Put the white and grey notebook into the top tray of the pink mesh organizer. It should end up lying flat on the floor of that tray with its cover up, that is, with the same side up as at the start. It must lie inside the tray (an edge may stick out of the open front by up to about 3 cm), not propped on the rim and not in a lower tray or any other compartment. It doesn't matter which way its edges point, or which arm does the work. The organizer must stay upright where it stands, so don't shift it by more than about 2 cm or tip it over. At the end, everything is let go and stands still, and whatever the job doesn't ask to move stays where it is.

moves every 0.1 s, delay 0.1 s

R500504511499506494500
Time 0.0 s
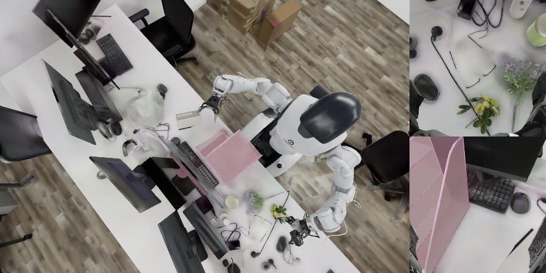C576 R495805353456527414411500546120e596817418 L605801185428560466459502591120e705808240

R499509521498512488500
R501513527498513486500
R502514528498513486500
R502516530498514485500
R503517530498514485500
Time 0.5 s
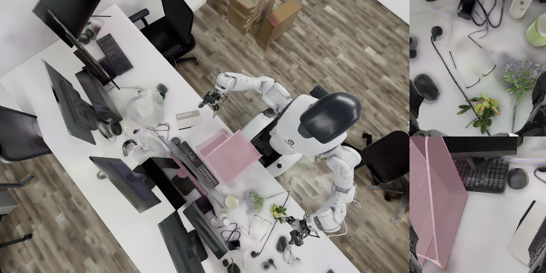C576 R495810364446535423425520562120e602816419 L605801185428560466459502591120e705808240

R504519530498514486500
R504520529498513486500
R505522529498513486500
R504523530498514486500
R504525530498514485500
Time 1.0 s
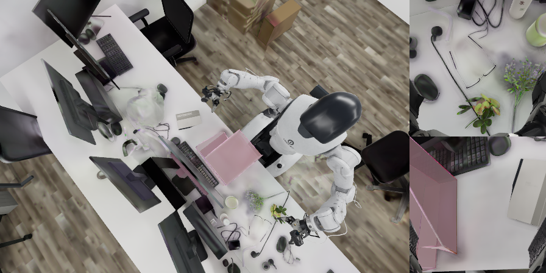C576 R497820379439547436450540577120e609814419 L605801185428560466459502591120e705808240

R504526529498514485500
R503516517499508491500e507493506
R503517516499508492500e506492507
R503523521498511488500
R503518515499508491500
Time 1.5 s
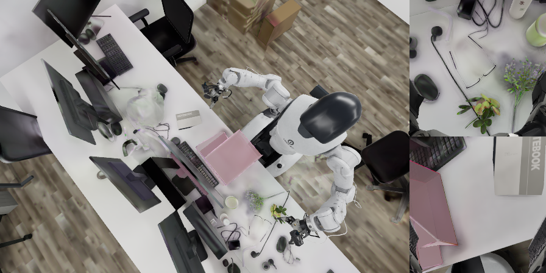C576 R498830390438558447476550583120e613812421 L605801185428560466459502591120e705808240

R502519514499508491500
R502526519498511488500
R502520514499507491500
R501520512499507491500
R500527515498511488500e496496506
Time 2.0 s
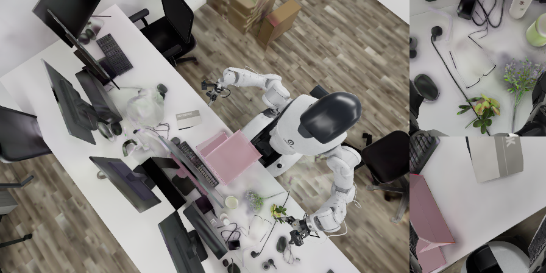C576 R499841398441567455498555584120e613811421 L605801185428560466459502591120e705808240

R501520510499508492500e498495505
R500521509499508491500
R499529512498511487500
R497535512498513486500
R496535509498513486500
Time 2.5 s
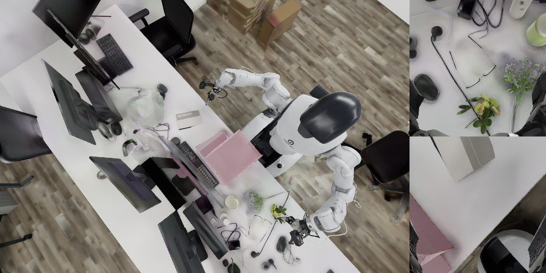C576 R499854405448577464525555580120e609811423 L605801185428560466459502591120e705808240

R493535505497513486500
R492536503497513486500
R494522500499507492500
R493520498499507493500
R491525498499509491500
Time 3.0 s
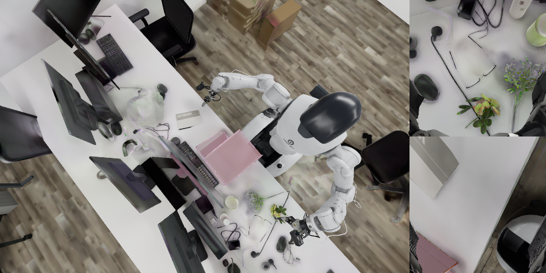C576 R497869408459586470552549570120e600813422 L605801185428560466459502591120e705808240

R492523497499508492500
R492518496499505495500
R493515495499504496500
R494513495499503497500
R494510496500502498500
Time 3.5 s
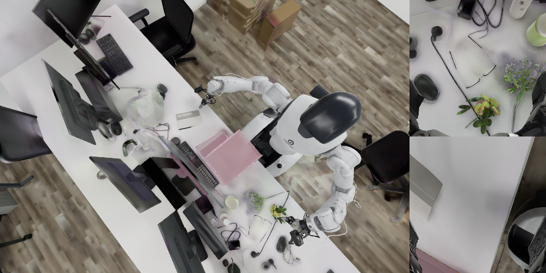C576 R494879406466590473565544562120e593815419 L605801185428560466459502591120e705808240

R495509498500502498500
R496507498
R496506498500501499500
R497506498500501498500
R496506498
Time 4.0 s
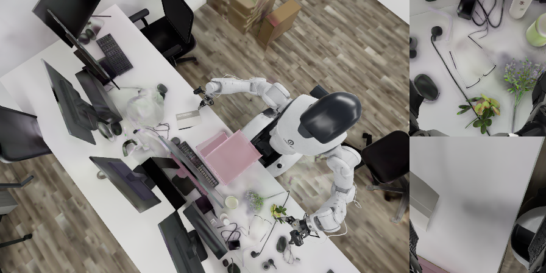C576 R492883405468591473568542560120e590816418 L605801185428560466459502591120e705808240

R497505498500502499500
R498503499
hold
hold
hold
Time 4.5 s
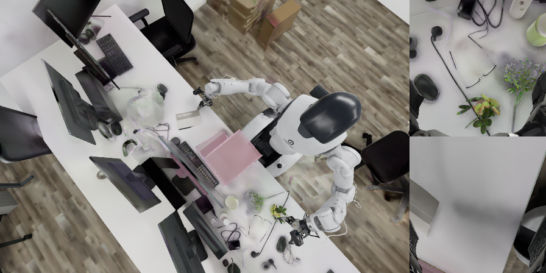C576 R491885404468591474570541559120e588817417 L605801185428560466459502591120e705808240

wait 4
R499502498
R498504497
R497505496
R497504496
R498505497
R499506499
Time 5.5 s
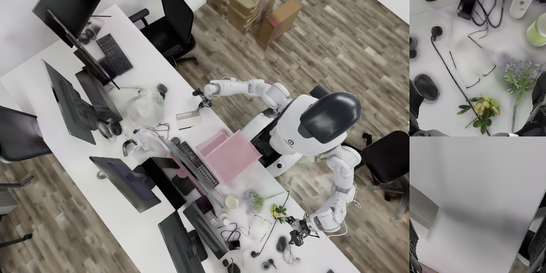C576 R490887403468591474570541559120e587818415 L605801185428560466459502591120e705808240

R500506500
R500506500
R500506499
R501506499
R500506500
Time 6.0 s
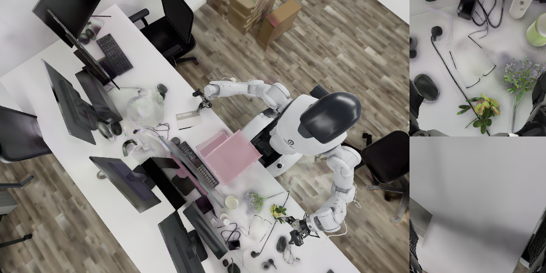C576 R490890403468591474570541559120e586818414 L605801185428560466459502591120e705808240

R500506500
R500506500
R501507500
R500500500
R500500500500500500500
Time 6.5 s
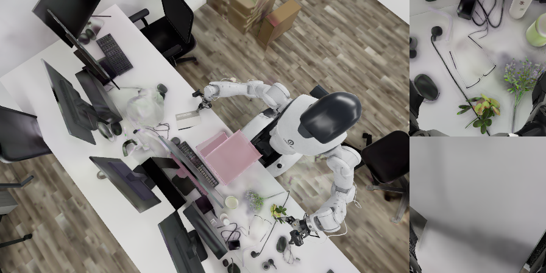C576 R489891403468591474569542559122e586819413 L605801185428560466459502591120e705808240

hold
hold
R501502501
R501504501
R508504501
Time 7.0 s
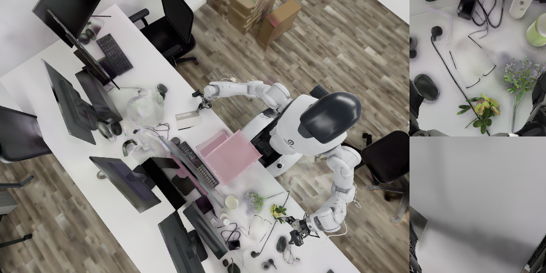C576 R489891403467591473569542559121e586819414 L605801185428560466459502591120e705808240

R515503502
R525503503
R531503504
R534503504
R535503504
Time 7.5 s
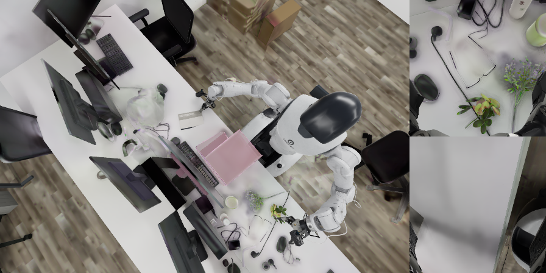C576 R497891403467590473568543559122e594819414 L605801185428560466459502591120e705808240

R533503504
R528503504
R523503504
R515503503
R513503503
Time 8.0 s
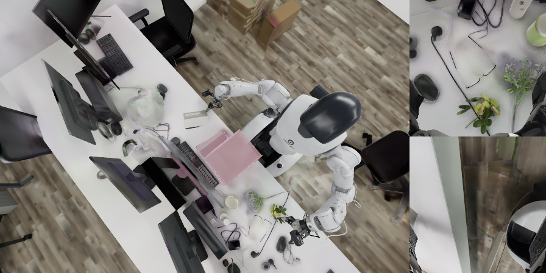C576 R509891404467590473568543559122e606819415 L605801185428560466459502591120e705808240

R513503503
R513503503
R512502502
R512502502
R511503503
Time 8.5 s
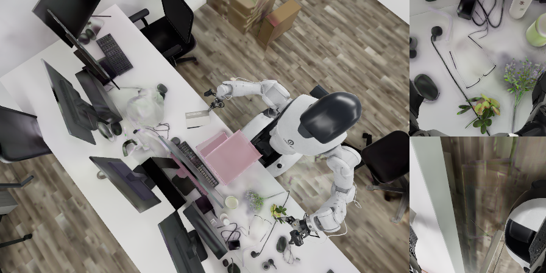C576 R513891404467590473568543559122e610818414 L605801185428560466459502591120e705808240

R510503503
R509502502
R507502502
R505503502
R504503502
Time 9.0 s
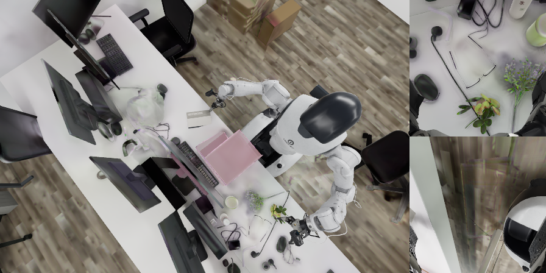C576 R516891404467590473568543559122e612818414 L605801185428560466459502591120e705808240

R504502502
R504502502
R503502502
R503502502
R503502502
R501497501
R499491501
R490491491497500503500
R480493481494499507500
R477498476492500509500
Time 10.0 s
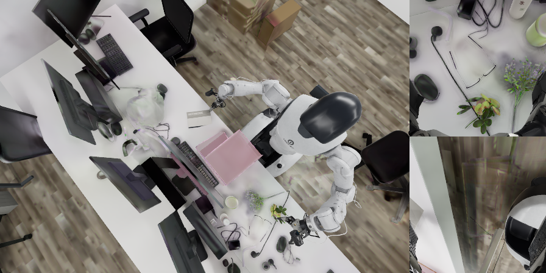C576 R514890403466589471568545558121e612818414 L605801185428560466459502591120e705808240

R478501476492500509500
R480505475492500508500
R479507476492500508500
R487508485495501505500
R495508494
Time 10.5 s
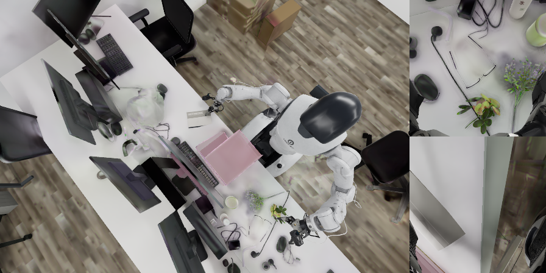C576 R505892392454580461561560552121e609823407 L605801185428560466459502591120e705808240

R498506498
R498505498
R504503498
R511502498
R521502498
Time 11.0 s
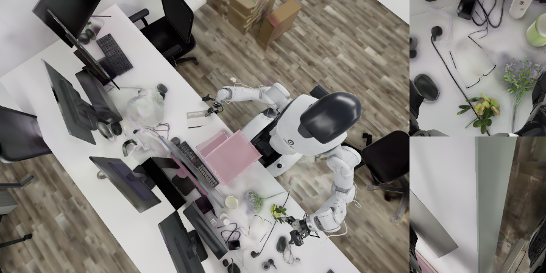C576 R505894391452578460560562550122e610824405 L605801185428560466459502591120e705808240

R526502499
R528502500
R529501501
R527501501
R523501501
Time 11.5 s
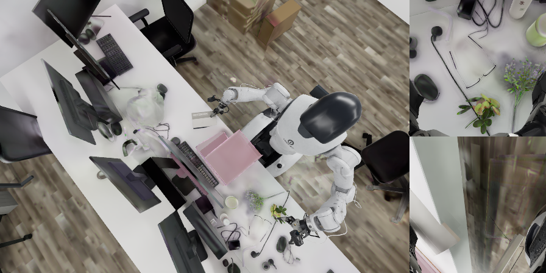C576 R517894390452578460560562550122e620822403 L605801185428560466459502591120e705808240

R518501501
R511501501
R509501501
R509501501
R509501501
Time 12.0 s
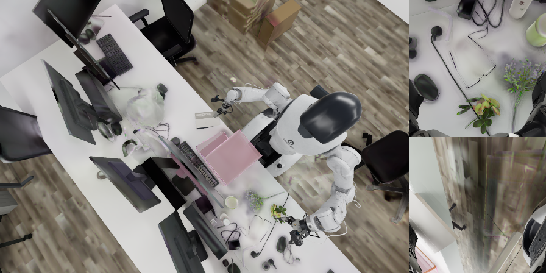C576 R523894389452578460560562550122e626820402 L605801185428560466459502591120e705808240

R509501501
R509501501
R508501501
R508501501
R506501501
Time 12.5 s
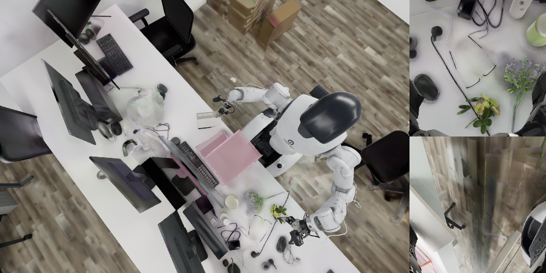C576 R527894389452578460560562550122e629819402 L605801185428560466459502591120e705808240

R503501501
R501501501
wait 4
R498496500495498504500
R494492500490496509500
R493490502488496512492
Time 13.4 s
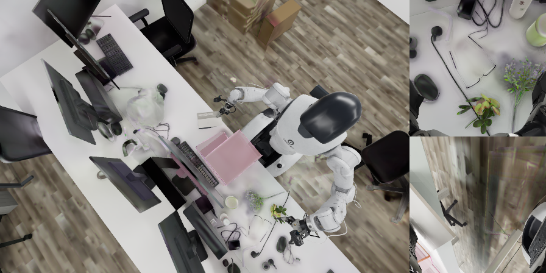C576 R528894389451575455557567549121e629818402 L605801185428560466459502591120e705808240

R492491502487496512492
R492489501486496512478
R491486502487496513482
R492486502487496513472
R493487503486496512481
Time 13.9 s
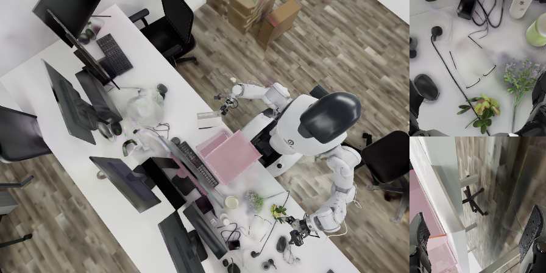C576 R526889389442550436536587534095e625820403 L605801185428560466459502591120e705808240

R493488503486496512472
R492488503487496513481
R492489501487496513472
R492490500487496513481e466503512
R491491498486496513472e461502512
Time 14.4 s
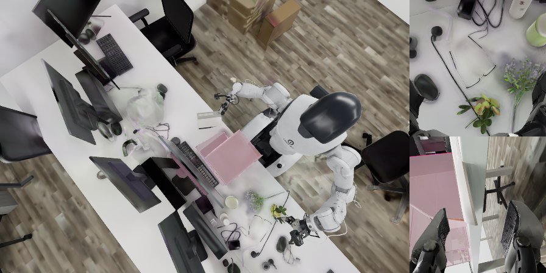C576 R524884390439519423514598513053e613823405 L605801185428560466459502591120e705808240

R493494496487495512481
R493496496493497507460
R499503498499497501468e485495510
R500501499500499500481
R499499499
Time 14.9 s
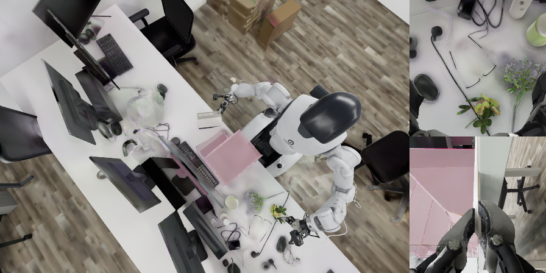C576 R522882390441500419501600500002e599821412 L605801185428560466459502591120e705808240

R498498500
R498498499
R498498499
R498498499
R498499500
hold
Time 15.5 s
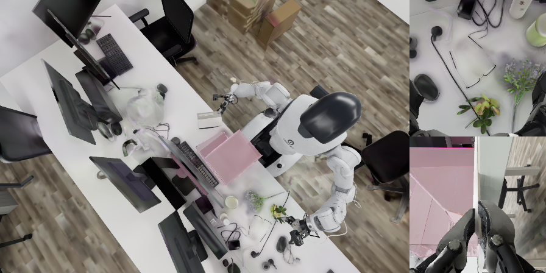C576 R522882389442501419501600500002e600820413 L605801185428560466459502591120e705808240

hold
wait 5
R500477499
R499454497
R505444496501497501498
R507444494501494500498
